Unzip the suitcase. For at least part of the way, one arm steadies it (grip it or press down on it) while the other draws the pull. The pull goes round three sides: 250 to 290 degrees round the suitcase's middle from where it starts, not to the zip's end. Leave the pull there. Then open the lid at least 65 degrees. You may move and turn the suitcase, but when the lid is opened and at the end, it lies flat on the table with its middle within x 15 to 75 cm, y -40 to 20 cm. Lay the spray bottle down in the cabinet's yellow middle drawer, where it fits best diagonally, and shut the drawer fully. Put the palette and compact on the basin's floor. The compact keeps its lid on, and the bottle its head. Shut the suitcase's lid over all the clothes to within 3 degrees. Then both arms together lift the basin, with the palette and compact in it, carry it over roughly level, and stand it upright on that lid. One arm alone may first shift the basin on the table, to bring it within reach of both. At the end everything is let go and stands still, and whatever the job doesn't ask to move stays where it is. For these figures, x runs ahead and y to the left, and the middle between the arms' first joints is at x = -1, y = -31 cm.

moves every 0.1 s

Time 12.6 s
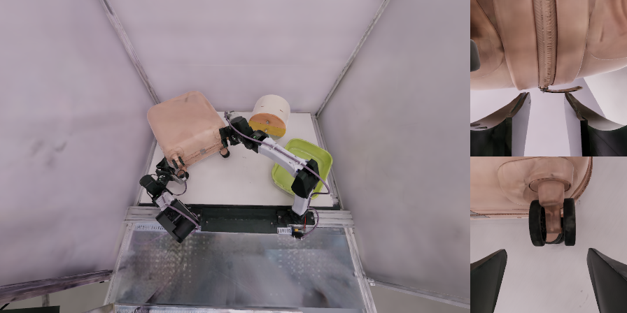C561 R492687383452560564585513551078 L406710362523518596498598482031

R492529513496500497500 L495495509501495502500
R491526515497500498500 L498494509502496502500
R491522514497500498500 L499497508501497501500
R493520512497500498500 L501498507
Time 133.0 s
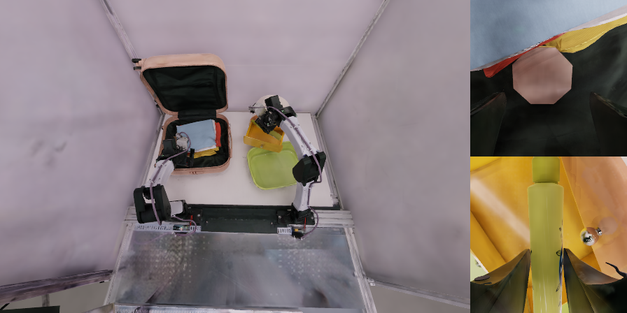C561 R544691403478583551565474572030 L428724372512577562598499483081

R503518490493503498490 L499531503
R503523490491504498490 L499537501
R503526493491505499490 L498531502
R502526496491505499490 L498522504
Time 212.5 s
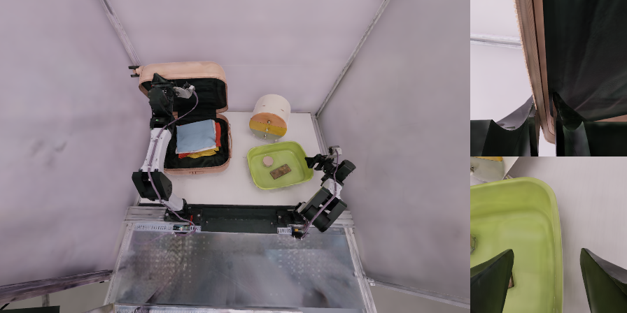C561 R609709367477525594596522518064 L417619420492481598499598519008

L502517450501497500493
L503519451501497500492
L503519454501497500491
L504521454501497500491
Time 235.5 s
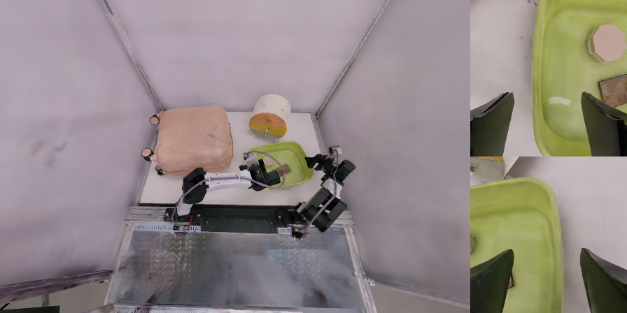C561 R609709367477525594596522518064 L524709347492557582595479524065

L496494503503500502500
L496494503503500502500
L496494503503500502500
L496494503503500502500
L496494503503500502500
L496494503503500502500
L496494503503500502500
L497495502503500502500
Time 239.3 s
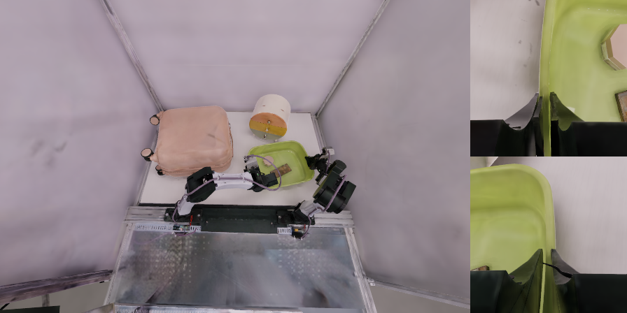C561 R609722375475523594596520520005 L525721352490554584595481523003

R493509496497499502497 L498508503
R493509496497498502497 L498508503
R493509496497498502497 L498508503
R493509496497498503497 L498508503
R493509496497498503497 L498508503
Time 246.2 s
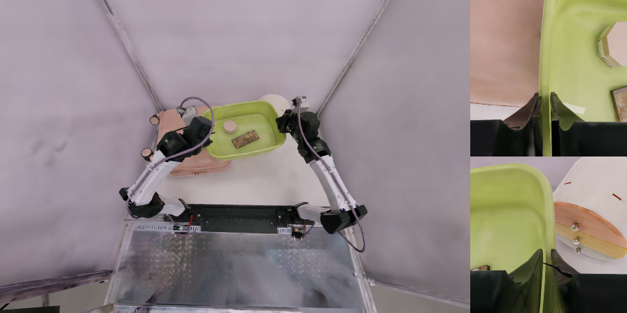C561 R549649385473522594595521523005 L465649361493554584594476523004

R468484510504505505497 L467499531504502502497
R472482510505506504497 L471499533505503501497
R471481511505506504497 L470499535505503501497
R471481512505507504497 L469499536505503501497
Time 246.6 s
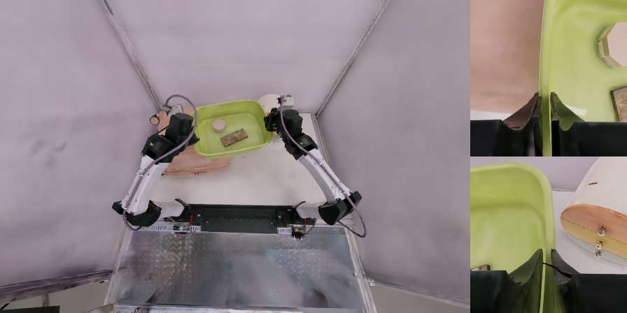C561 R535650388473523593595522522005 L452649364492555583594477524004

R473479512505507504497 L471498537506504501497
R472479512506507505497 L470498538506505502497
R472478512506507505497 L470498539506506502497
R474477511506507505497 L471497540506507502497
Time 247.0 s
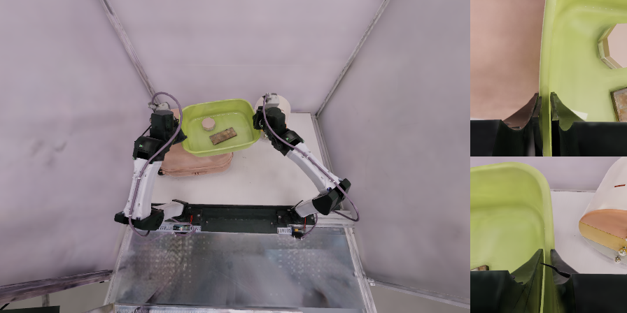C561 R522652392474524593595522521004 L439650367490555583594478526004

R473476512506506505498 L470498542507507502497
R472476512506506505498 L469499543507508502497
R474476512506507505498 L470500544507509502497
R472477512505507505498 L468500545506509502497
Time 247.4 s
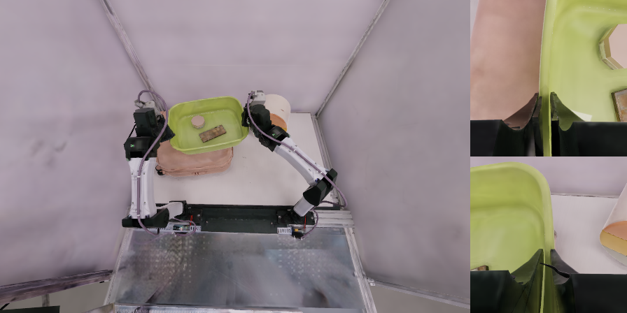C561 R509651395473523593595521522004 L426650370488554583594479527004

R473479512505508505498 L467502548505510502497
R475480512504508505498 L469503549505511501497
R473480511504508506498 L467501548505512500497
R471477511505507506498 L465498546506512500497
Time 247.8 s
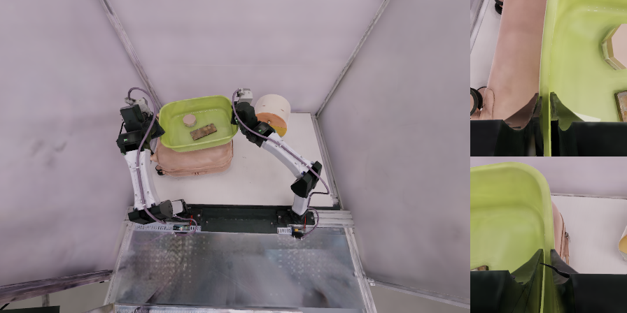C561 R497653400475525593596520521004 L414652375488555582594481527003

R472474509506507507498 L466496544507512500498
R474481509506507507498 L468504543507511500498
R476489507505507506498 L471513541506511500498
R486496504504507505498 L481519537506511500498
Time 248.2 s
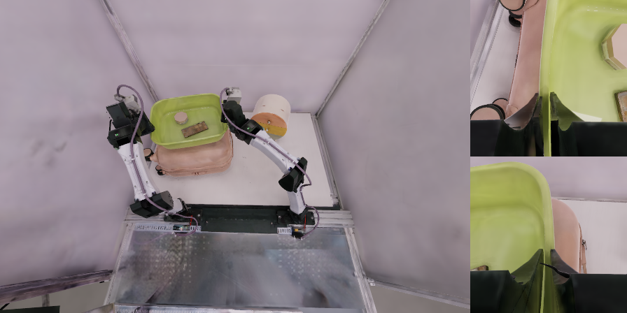C561 R486654403475524594596521520004 L403652379487555583595482526003

R495501502504507505498 L490523533505511499498
R503502500503506504498 L498524531504510498498
R504501499504506504498 L500518528505509498498
R506494498505505504498 L502513525505509497498
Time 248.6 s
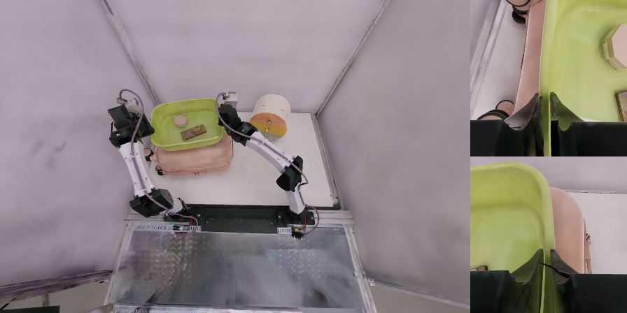C561 R484661404476526593596521519004 L400659381488556582595483525003

R507493497505505503498 L504511524505509497498
R508493496504505502498 L504511521504508496498
R508496496503505501498 L504515520503508495498
R508499496502505500498 L504517520502508495498
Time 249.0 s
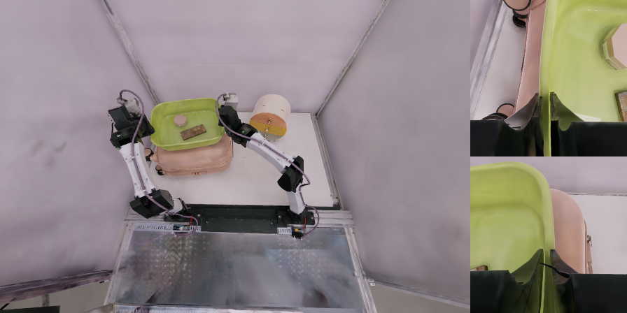C561 R484662404476525594596522519004 L400659381488555583596484525003

R507502496501505500498 L504519520502508495498
R507503497501505500498 L504519520501508495498
R507505497500504499498 L505521520500508494498
R508509497500504498498 L505523520500508494498
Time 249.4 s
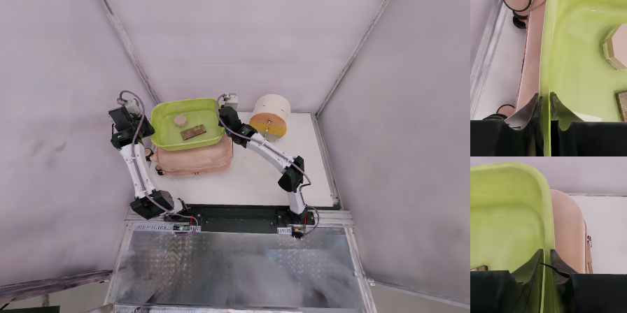C561 R484662404476524594596522519004 L400659381488554583596484524003

R507511497499504498498 L505526519499508494498
R507512497499504498498 L505526519499508494498
R507512497498504497498 L504526519498508493498
R507512497498504497498 L504526519498508493498
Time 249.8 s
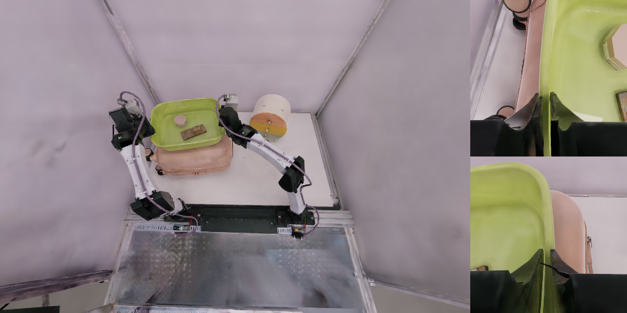C561 R484662404476523594596522519004 L400659381488553584596484524003

R507512497498504497498 L504526519498508493498
R507512497498504497498 L504526519498508493498
R507513497498504497498 L504526519498508493498
R507512497498504497498 L504525519497507493498
R507512497498504497498 L504525519497507493498
R507513497498504497498 L504525519497507493498
R507512497498504497498 L504525519497507493498
R507513497498504497498 L504525519497507493498
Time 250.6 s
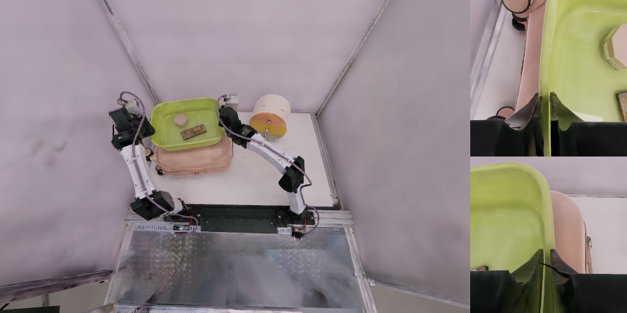C561 R485661404477523595596522518004 L400659382489553584596484523003

R507513497498504497498 L504525518497507494498
R506513497498503497498 L504524514497506494498
R505514496497502497498 L503523511496505495498
R504514496497502497498 L503523510496505495498
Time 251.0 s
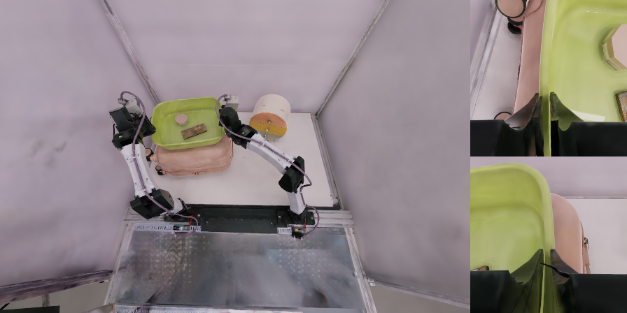C561 R485661404479522595596522516004 L401660383491552585596482521003

R504514496497502497498 L503522509496505495498
R504514496497502497498 L503522509496505495498
R504514496497501497498 L503522509496504495498
R504514496497501497498 L503522509496504495498
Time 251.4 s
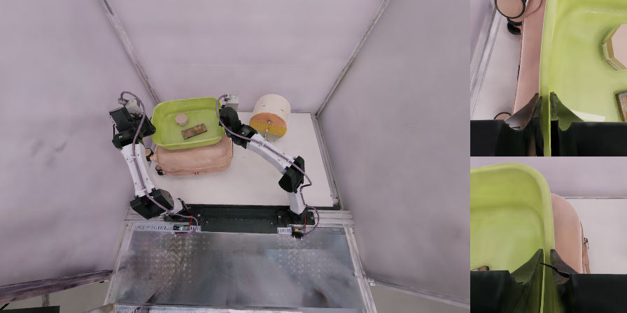C561 R485661404479522595596522516004 L401660384491552585596482521003

R502508497497501497540 L502515504495504495540
R499503498497501497540 L502508499495504495540
R500503499497502497540 L502507498495504495540
R503503500498504497516 L504501498498505496516
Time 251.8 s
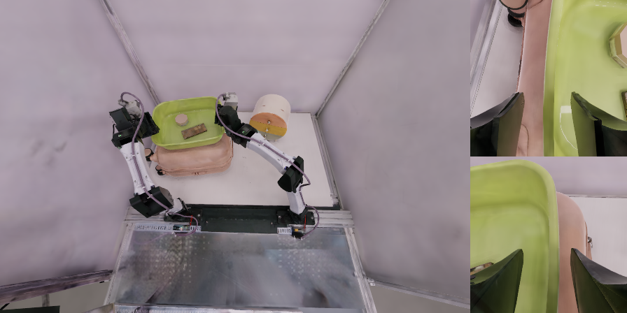C561 R484660403476524594596522519048 L399663383491556583595481523047

R505495497499504498512 L506485498500505497512
R506483493499504498505 L507475496501506497505
R507470490500504499500 L508465493501506498500
R510464488500505499500 L509464491500506497500
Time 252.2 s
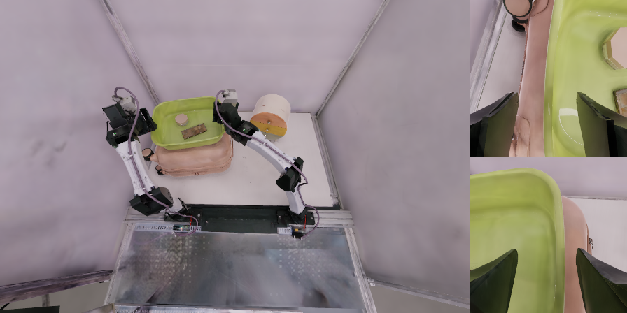C561 R483653401475523594595522520056 L399653381489553584595482524055

R519473483499505498500 L514474483498507496500
R525487482498506496500 L517484478497508496500
R529498482497506495500 L519494475496508495500
R527496486498507497500 L518498482496508496500
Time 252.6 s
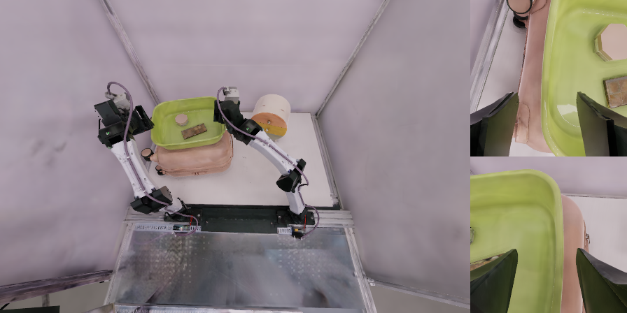C561 R486650397475526593596520520056 L400648376489555583595481525055

R527484486501507500500 L519492483499508497500
R526480487502507501500 L518488485501508498500
R526483487502507500500 L518488485502508498500
R525485488501507500500 L517488486502508499500
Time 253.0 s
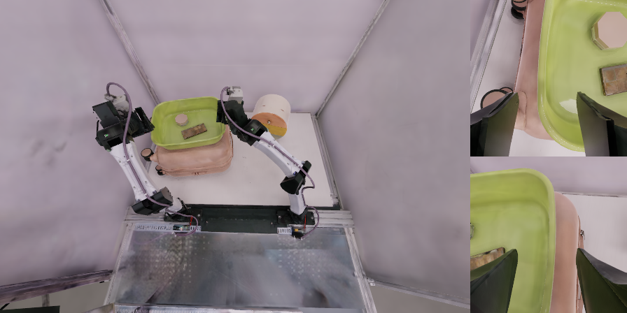C561 R489647394475526593596520521056 L401646372490557582595480526055

R523488489501507500500 L516489488502508499500
R522490490501507500500 L515490490502508499500
R522491491501507500500 L514490491502508498500
R522490491501507500500 L514491492502508498500
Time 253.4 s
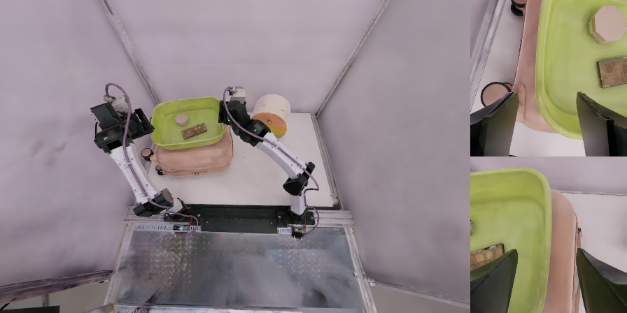C561 R491646392475527593596520520056 L403645369490557582595480526055

R521489492502507500500 L514491493502508498500
R519491493502507500500 L514493496502508499500
R517492495502507500500 L513494497502508499500
R516493497502507500500 L512494499502508499500
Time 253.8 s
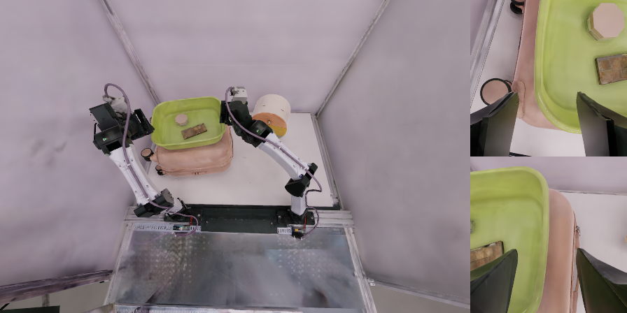C561 R493645391474527593596520521056 L403644367490557582595480525055

R515493498502507500500 L511494499502508499500
R515493498502507500500 L511494500502508499500
R515493498502507500500 L511495500502508499500
R515493498502507500500 L511495501502508499500
